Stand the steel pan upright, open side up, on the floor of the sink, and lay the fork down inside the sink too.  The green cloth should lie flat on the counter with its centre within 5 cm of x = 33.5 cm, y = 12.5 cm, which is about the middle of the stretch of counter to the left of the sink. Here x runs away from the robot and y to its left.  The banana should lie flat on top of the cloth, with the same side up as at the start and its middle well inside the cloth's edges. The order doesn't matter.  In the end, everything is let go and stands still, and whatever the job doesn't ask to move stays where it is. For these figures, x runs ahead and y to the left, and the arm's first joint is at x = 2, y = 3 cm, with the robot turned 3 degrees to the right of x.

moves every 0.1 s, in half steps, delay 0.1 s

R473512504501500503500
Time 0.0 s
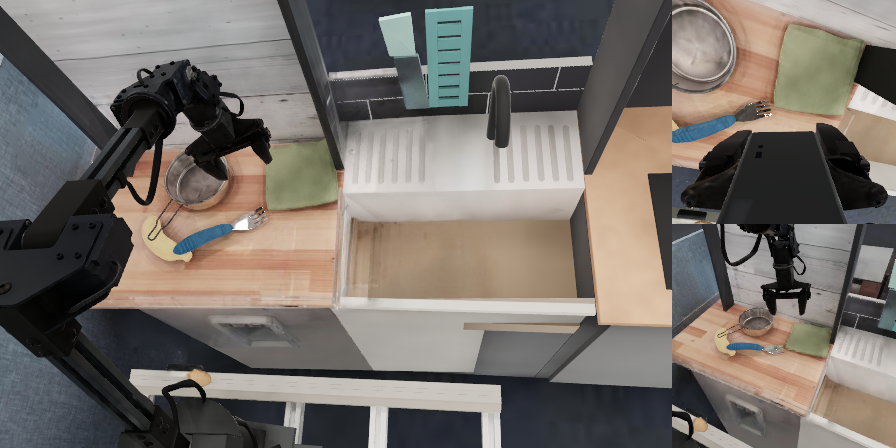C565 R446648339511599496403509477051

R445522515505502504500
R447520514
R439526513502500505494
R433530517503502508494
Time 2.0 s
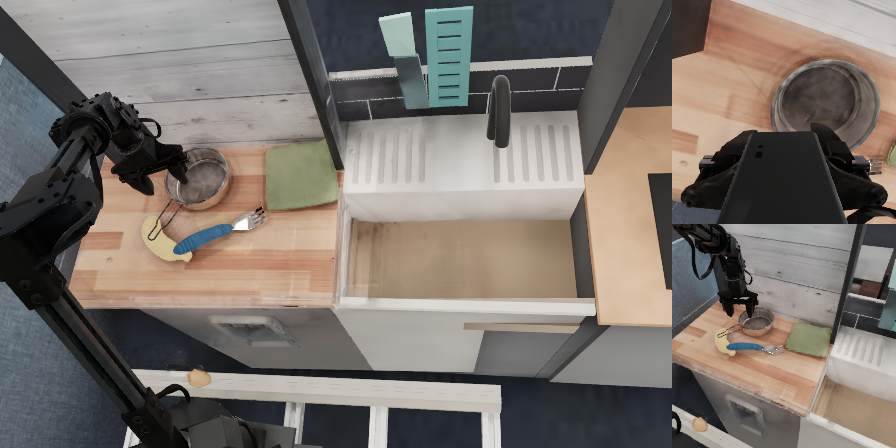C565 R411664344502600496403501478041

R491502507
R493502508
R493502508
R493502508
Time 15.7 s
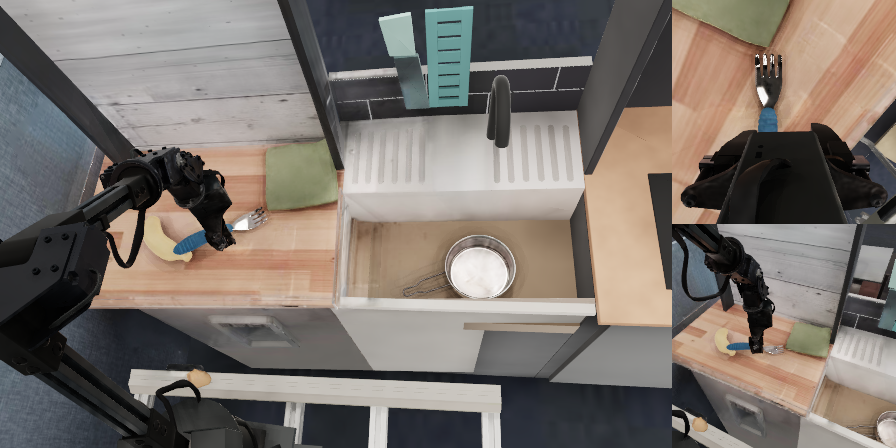C565 R432664324499600498455502589042

R481498499
R484498498499502497500
R483498500501502498500
R483496500501502498500
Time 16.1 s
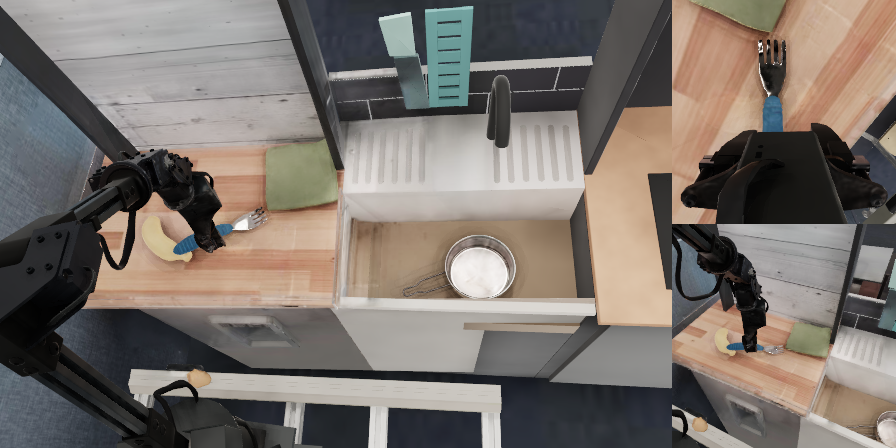C565 R429664323499600498457502590042

R489494500
R495496502
R497496501
R499496502
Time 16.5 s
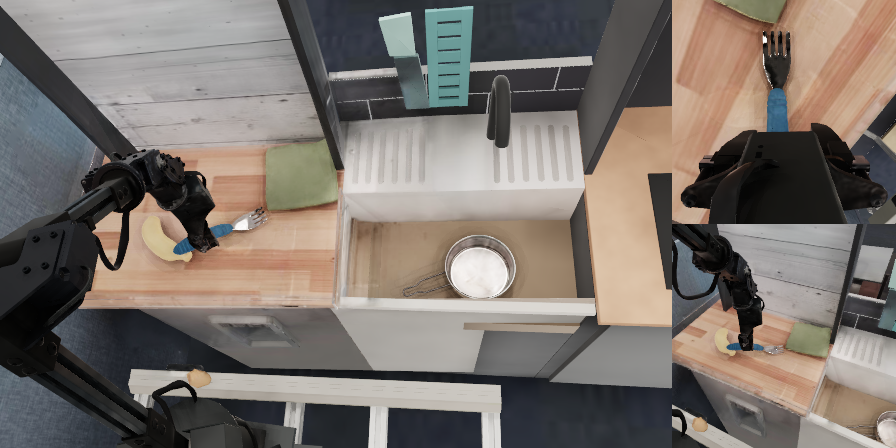C565 R428664324499600498457501590042

R500496500
R499496502
R499496502
hold
hold
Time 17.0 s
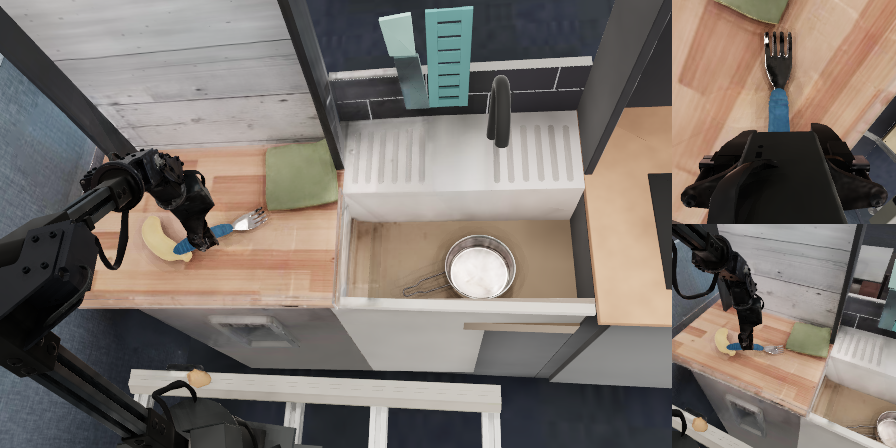C565 R428663324500600499457501590042

hold
R501522496
R502544494
R504556491
R505562487
R505542487496500500460
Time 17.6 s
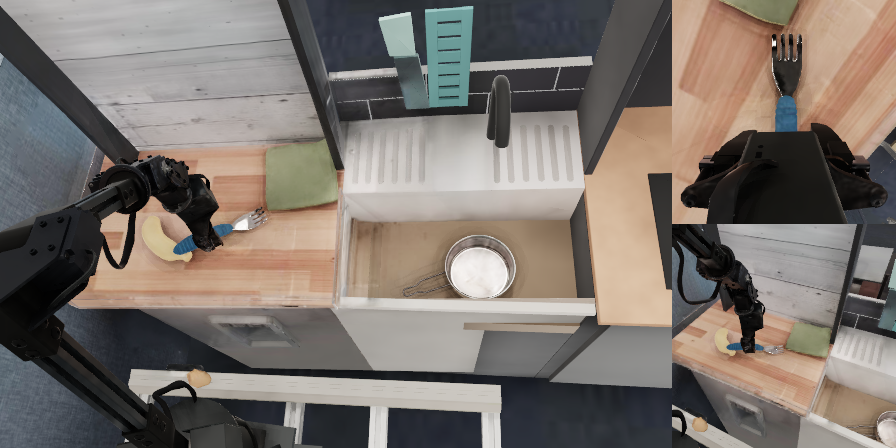C565 R427670325499600502457498590042

R504520489496500500460
R503508493497500501473
R503506493498502499480
R502506494498500499480
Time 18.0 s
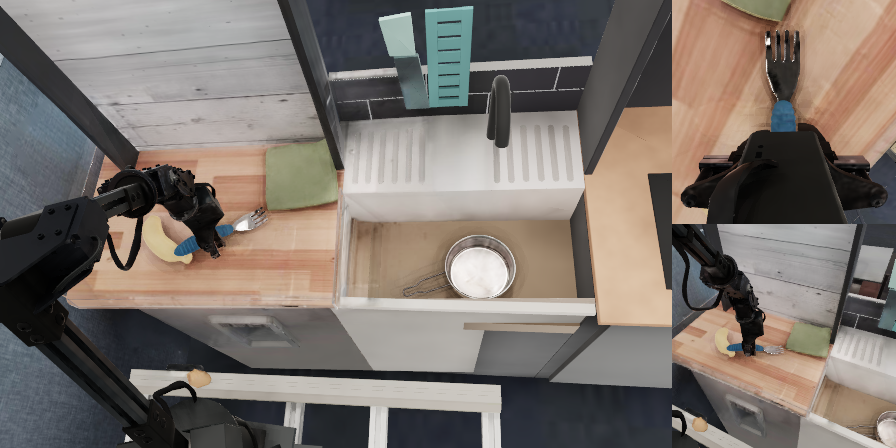C565 R428672325500600500457499590021

R502506494497500501480
R501486496
R501464498
R499444504
R496430509
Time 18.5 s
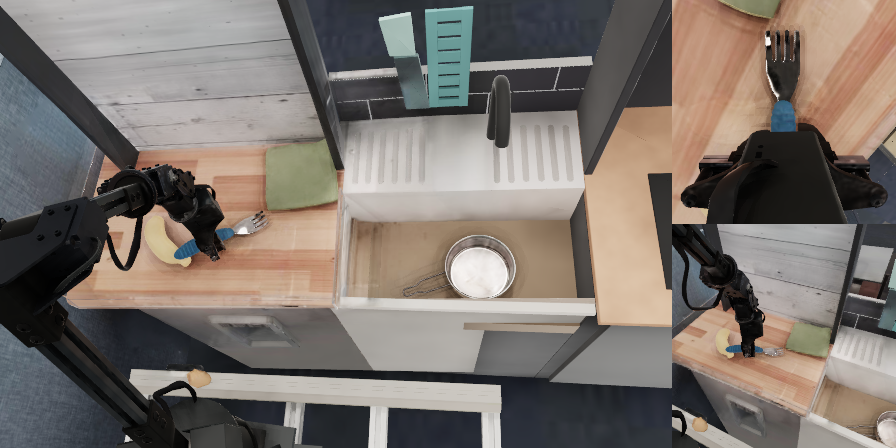C565 R428670322501600495457505590021

R497446514506500500490
R497470514508500501490
R498486510
R499486508
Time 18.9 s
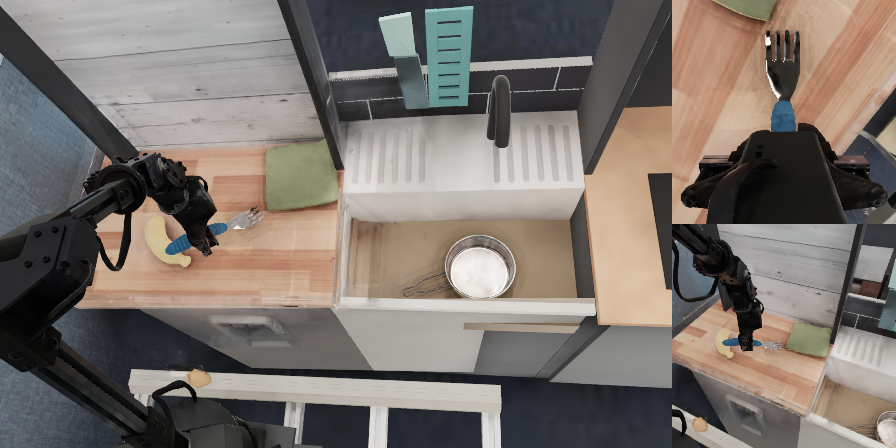C565 R428665322501600495457504590021

R499486508
R497488507
R498492506
R500494504
R500496504
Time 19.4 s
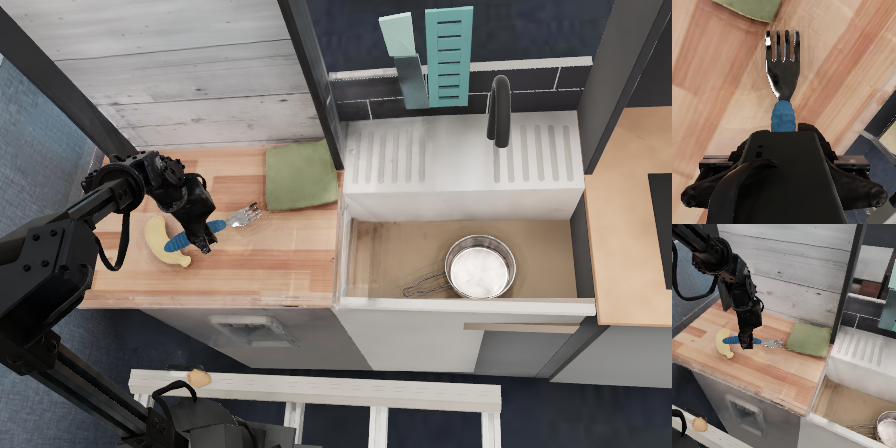C565 R428664323500600497457503590021

hold
hold
hold
R530498499
R561498498
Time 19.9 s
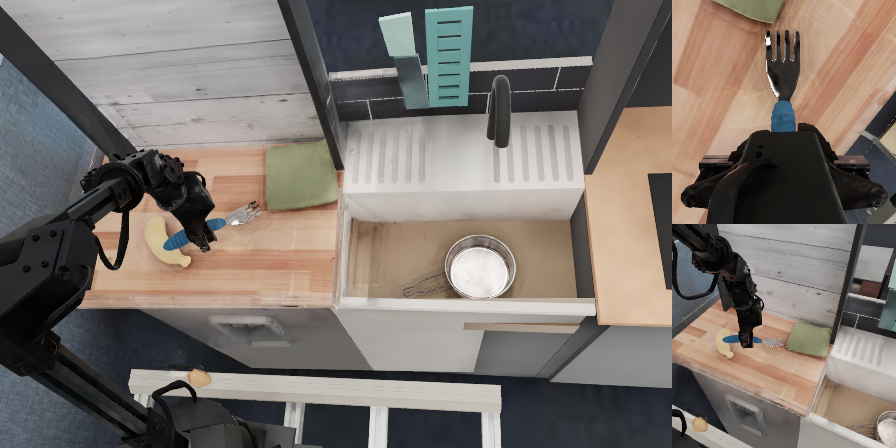C565 R429663323500600498456502590021

R568498496
R572500496
R576500497
R581502495
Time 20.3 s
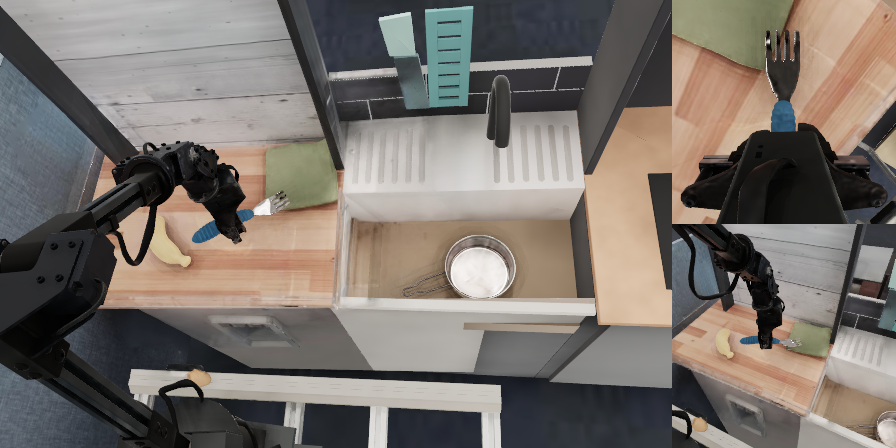C565 R444662325500600499455501589021

R558502495
R558502495
R567502494
R578504492
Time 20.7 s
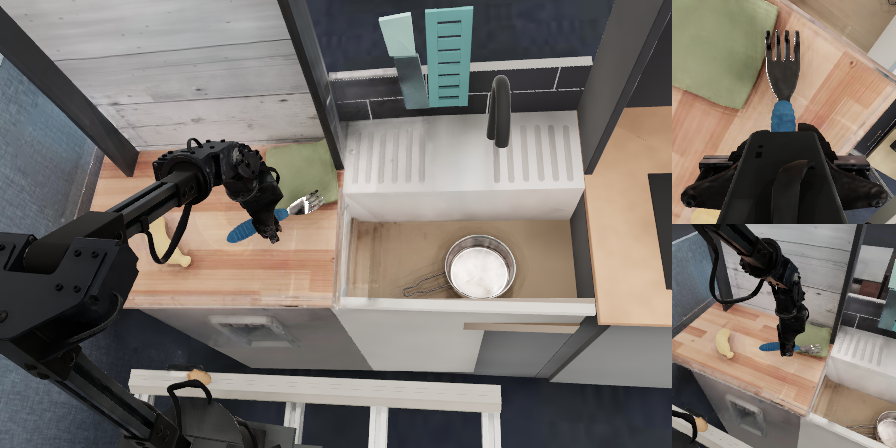C565 R454662323500600499455501589021

R558504495
R558504495
R566504496
R577506495
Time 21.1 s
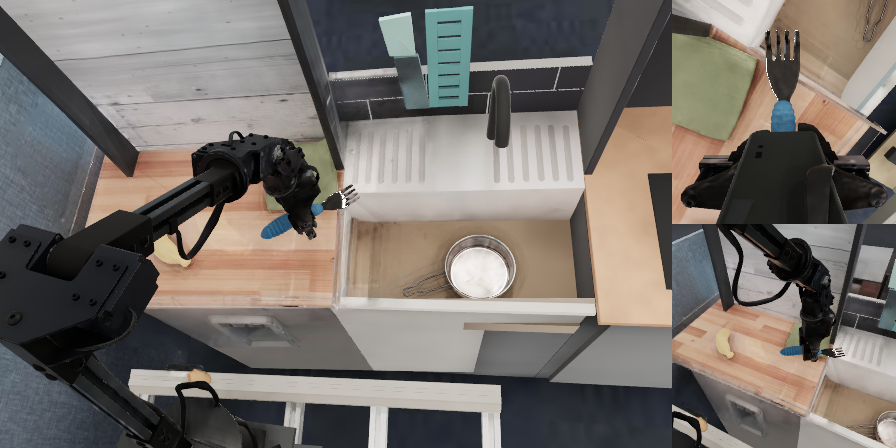C565 R468660324501600501455500589021

R557510492497504503490
R557514492497504503490
R565516493
R578518494
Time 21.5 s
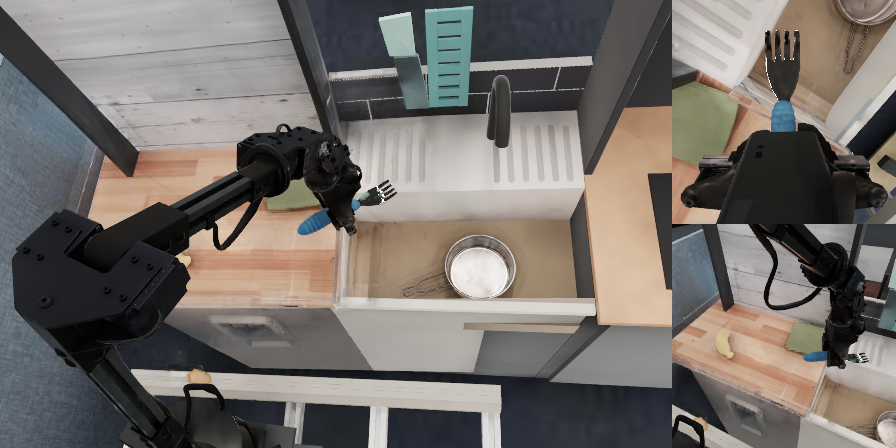C565 R478660324500600501455500589021

R555518491497506503490
R540540492497506503490
R537562493
R540574492
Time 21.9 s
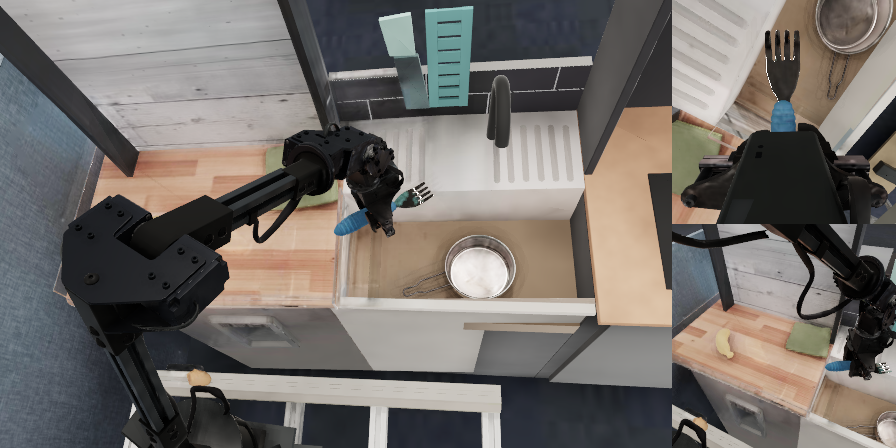C565 R488665323500600499456501590021

R526554493
R510558495
R503572499
R500586496
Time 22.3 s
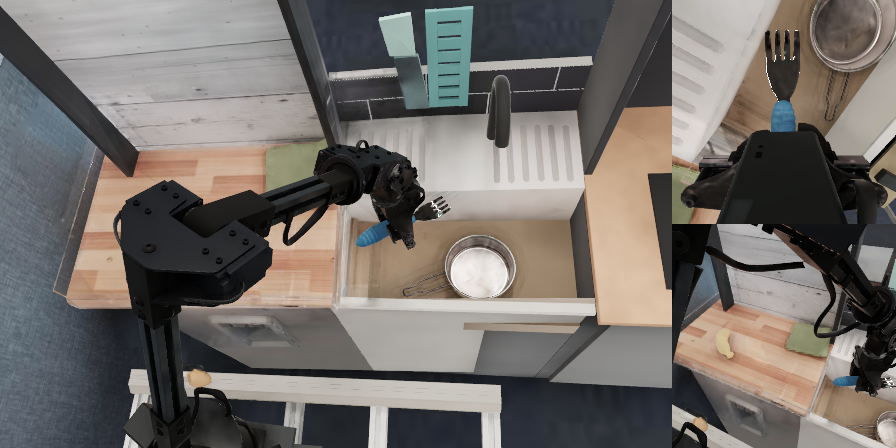C565 R492676323500600499458500591021

R498566493
R498558495
R500554500
R499554497
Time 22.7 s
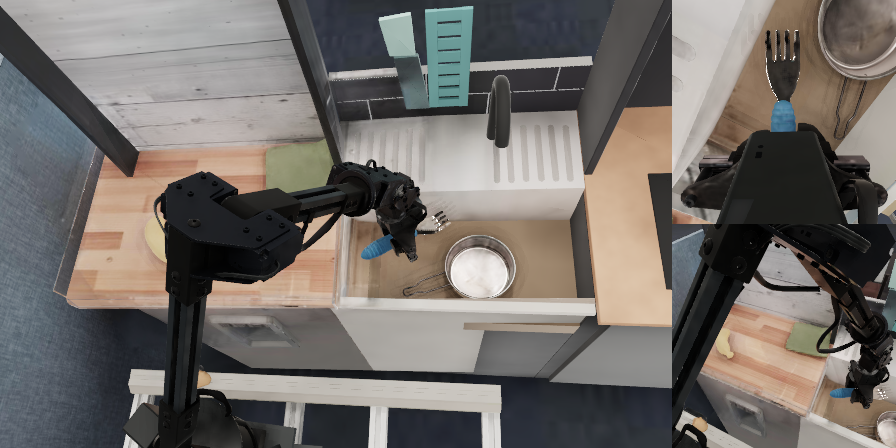C565 R492686323499600499457501591021

R498548495
R498540495
R499530497
R498526495
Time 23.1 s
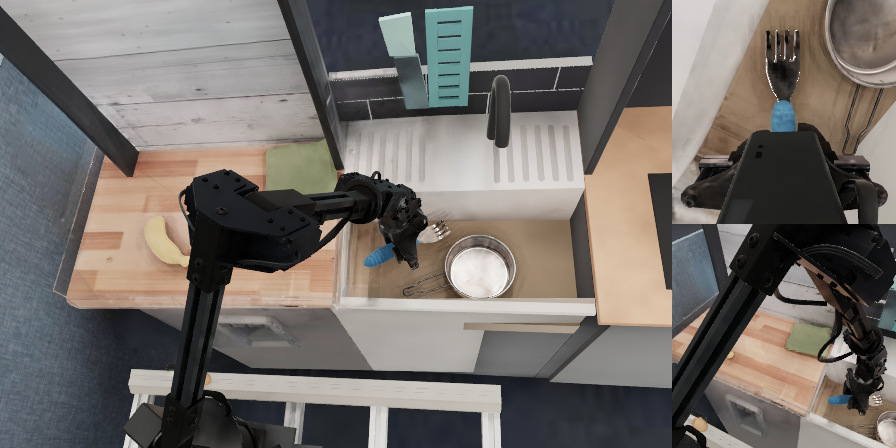C565 R491692323499600498458501591021

R499526497
R499526497
R497526497
R497526497
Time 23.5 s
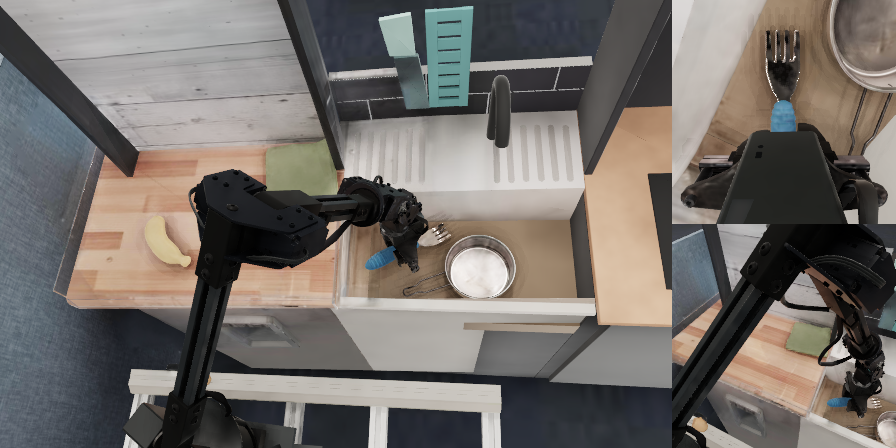C565 R492696323499600498458501591021

R497522497
R499516497500498500517
R499514497500498500517
R499510497500500500513
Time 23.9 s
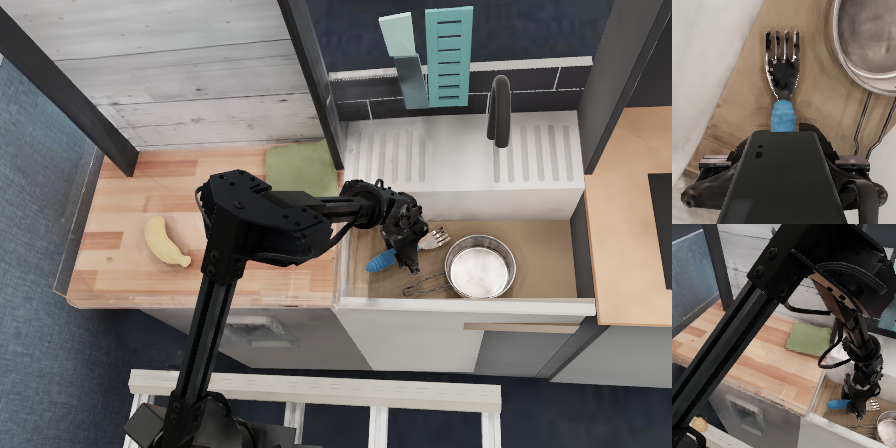C565 R492697323499600499457501590035

R497512497
R497510497
R497512497
R497508497
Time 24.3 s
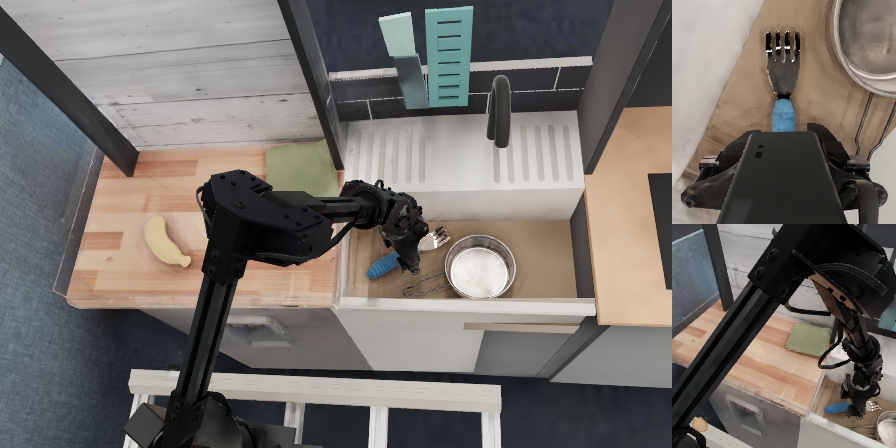C565 R492698323499600498457501590036

R499504497
hold
hold
R498460499
R498418499
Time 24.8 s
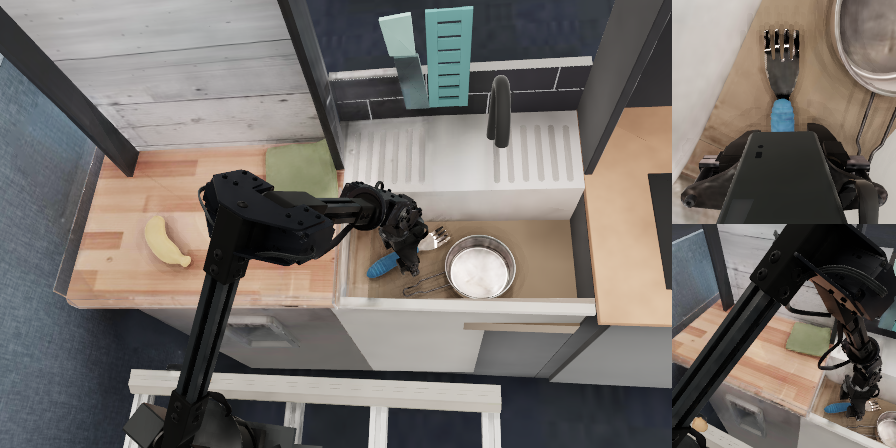C565 R491696322498600498457501590036

R499386502
R500368504
R485378501
R470388499
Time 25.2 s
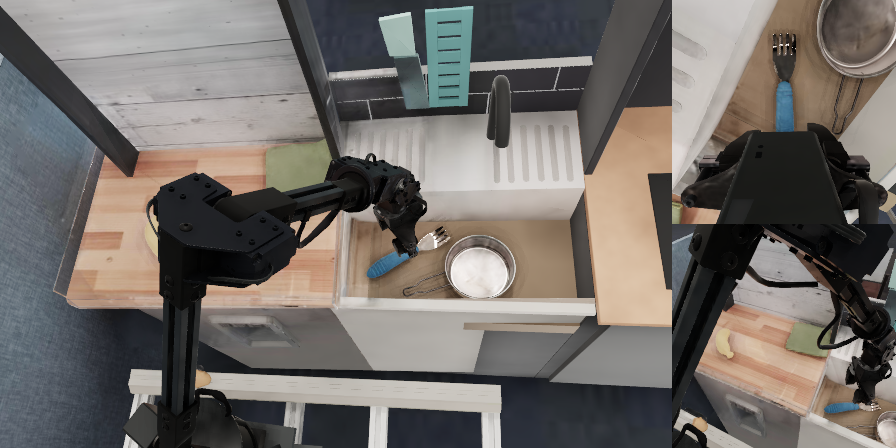C565 R491673323499600499457501590036

R460420499503484499500
R454450502503468499500
R442472499498460499500
R437480497497460501500
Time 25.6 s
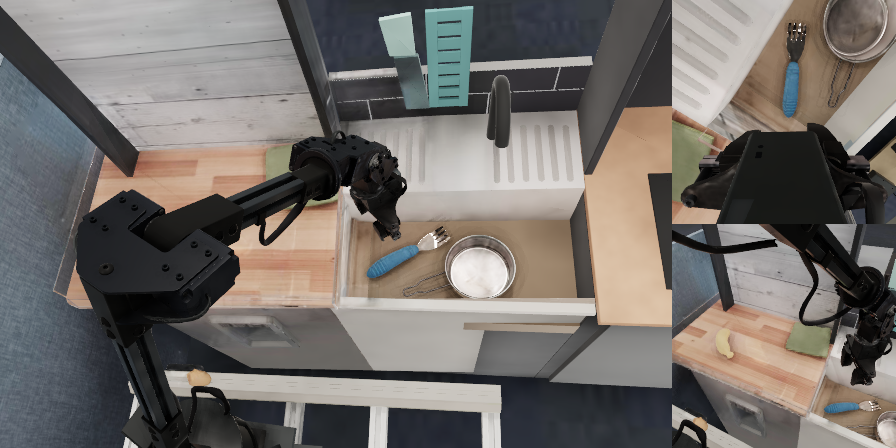C565 R484665323499600500444500583036

R428488498499458502500
R426494497500458500500
R423496500500456500505
R422496502500456500505
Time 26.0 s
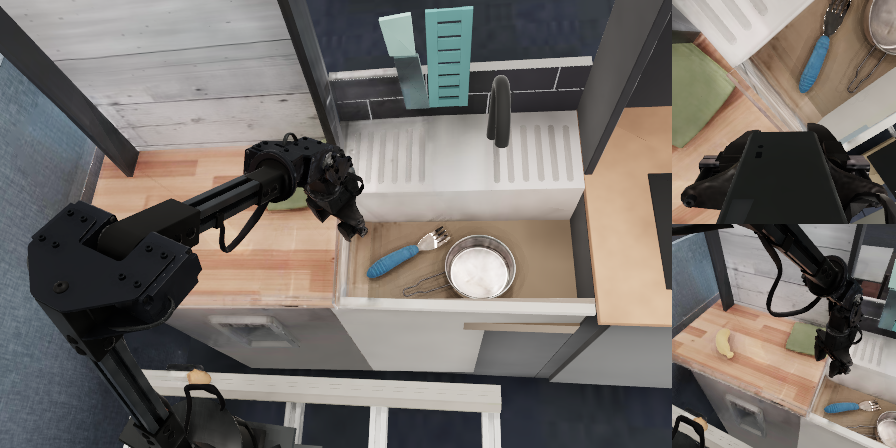C565 R471664323498600497422501563038

R423496500500458500505
R423496500500458500500
R423496500503456499500
R422496497503456499500
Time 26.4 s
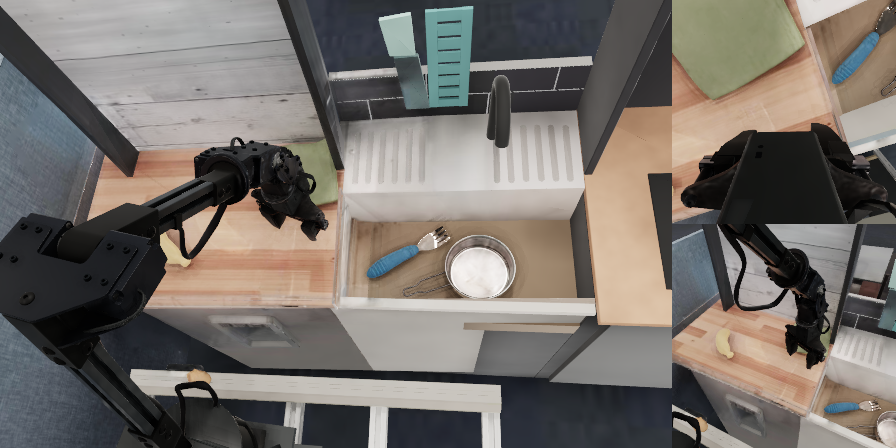C565 R457665323499600497408500538042

R422496497500456500500
R423496498500456500500
R423498498502456501500
R422498497502456501500
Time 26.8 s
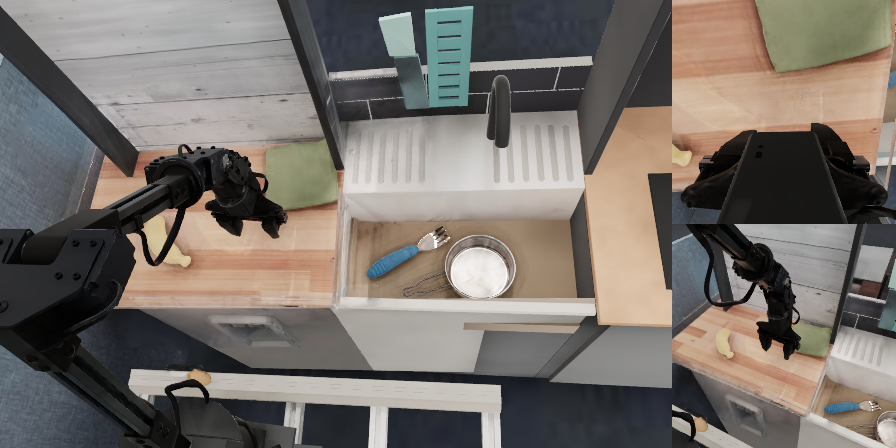C565 R443665324500600497400500510042

R422498496500456500505
R422498496500456500505
R423498498502456501500
R423500498500456500500
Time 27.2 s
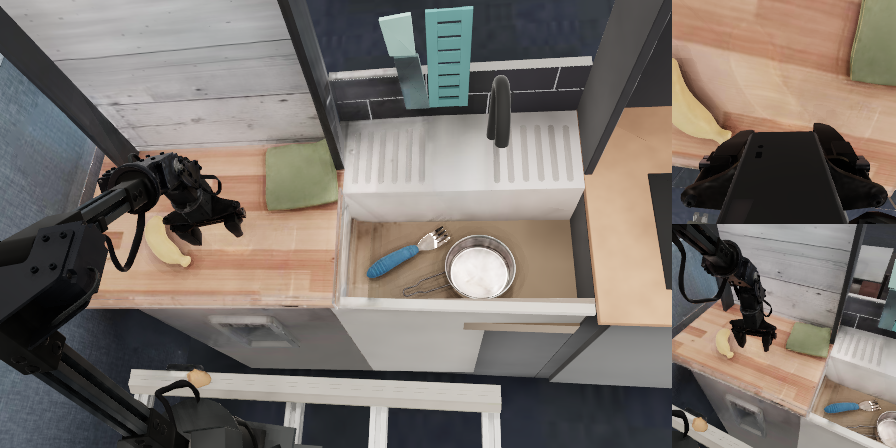C565 R429665323500600497402500480047

R429500496500460500500
R439498498500466500500
R450502496498472499500
R471502497498484499500
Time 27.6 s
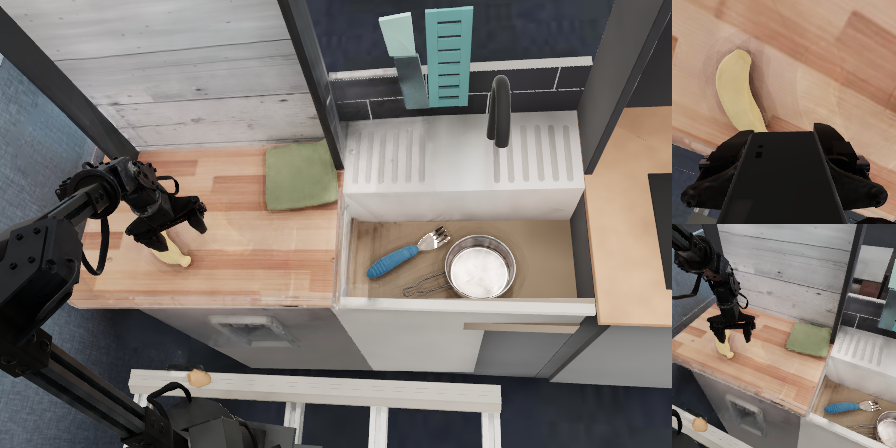C565 R417664324500600499409500458047

R476500495498486499500
R478500496498486499500
R478500496498486499500
R480502497498486499500
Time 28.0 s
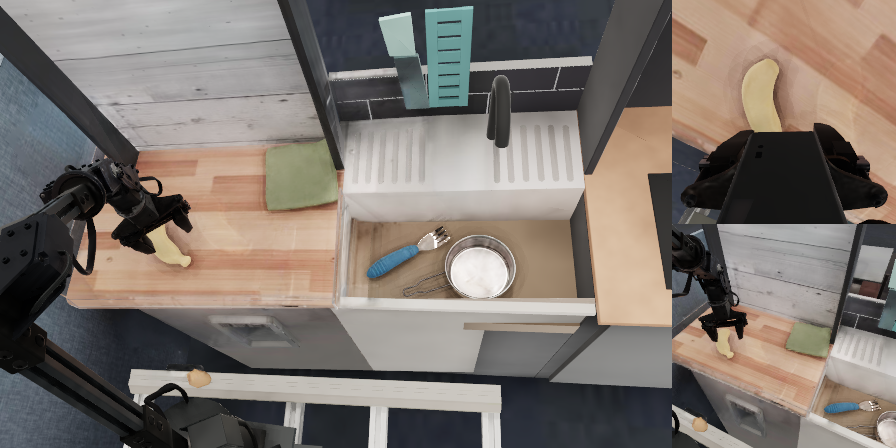C565 R413665324500600500413500451047

R482500497498488499500
R482500495498490499500
R482500495498490499500
R484500496498490499500
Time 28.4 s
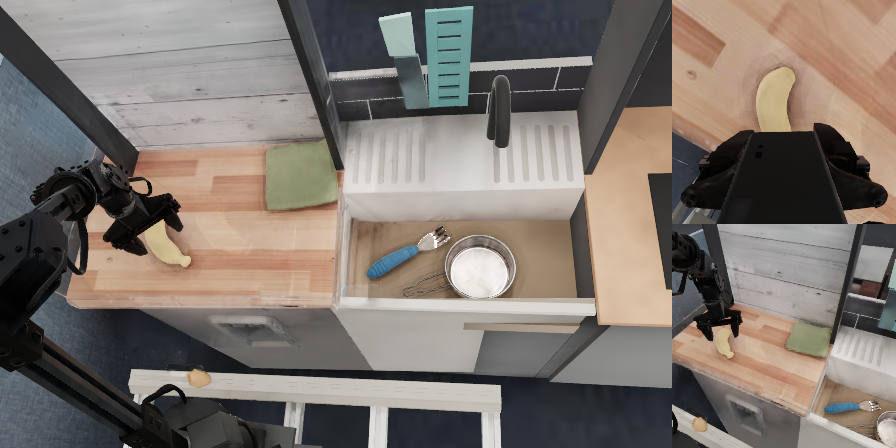C565 R410665324500600500416500445047

R491500496496494499500
R496502494
R500502496
hold
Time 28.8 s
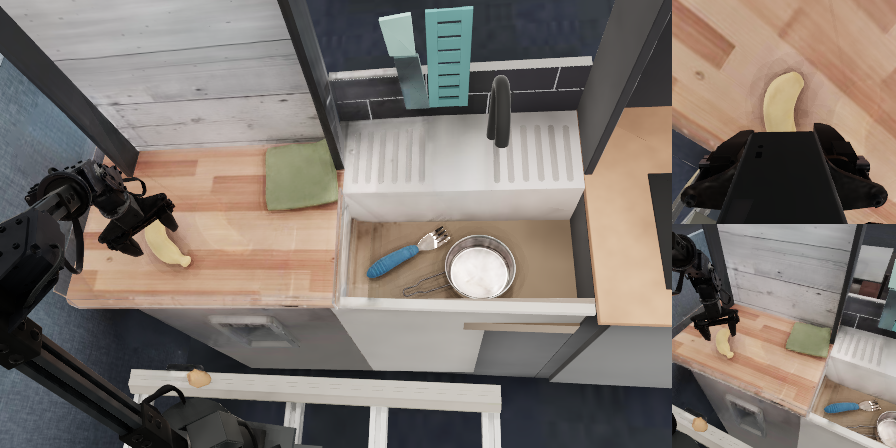C565 R409665324500600499418500443047

R500500496
R500500496
hold
hold
hold
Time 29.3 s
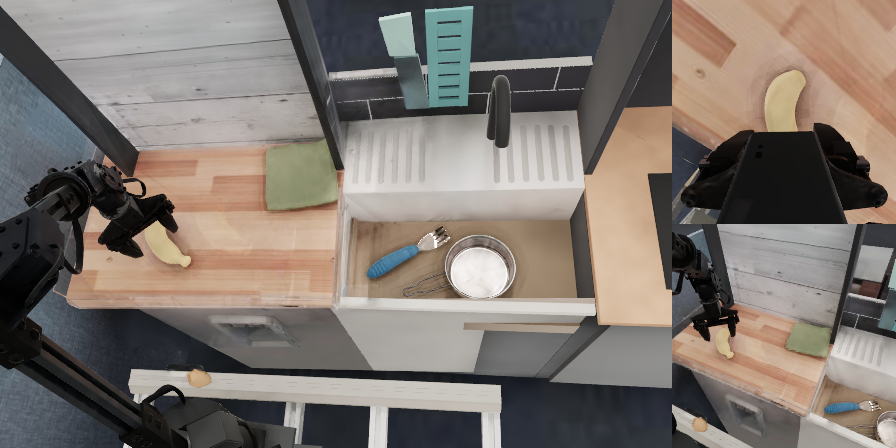C565 R409665323500600499418499443047

hold
R501518498
R501538498
R501548496
R502548494
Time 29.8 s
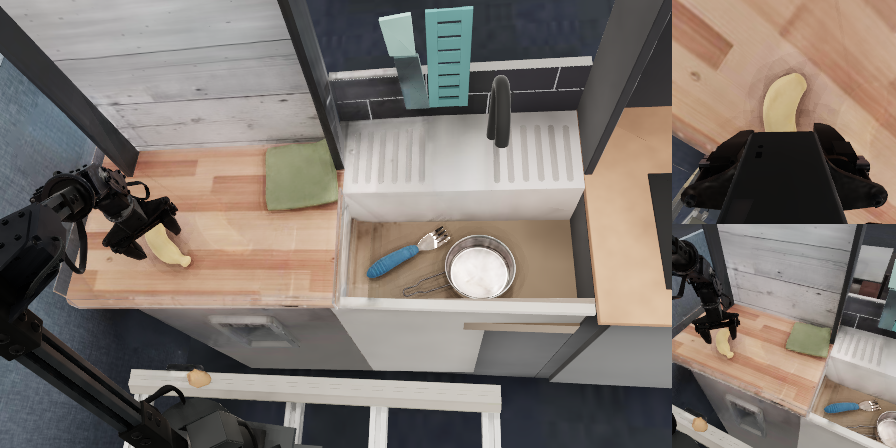C565 R408670324500600499418499443047

R501528496500498500460
R502514494500498500460
R501504496500500500467
R501504496500500500473
